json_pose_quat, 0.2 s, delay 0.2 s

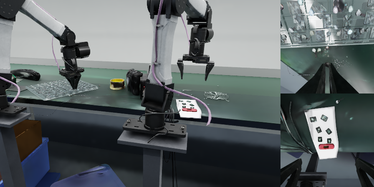R 269 -422 136, -1 1 -100, 1 -100 -1, 89. L 282 150 47, 5 -3 -100, 85 -53 5, 6. Camera -577 -409 337, 92 23 -32, 25 -97 0
{"right": {"position": [0.269, -0.422, 0.136], "rotation": [0.006, -1.000, -0.004, 0.003], "gripper": 0.089}, "left": {"position": [0.282, 0.150, 0.047], "rotation": [0.023, 0.874, 0.484, 0.015], "gripper": 0.006}}

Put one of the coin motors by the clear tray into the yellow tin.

{"right": {"rotation": [0.006, -1.000, -0.004, 0.004], "gripper": 0.090}, "left": {"position": [0.341, 0.100, 0.099], "rotation": [0.093, 0.862, 0.496, 0.047], "gripper": 0.000}}
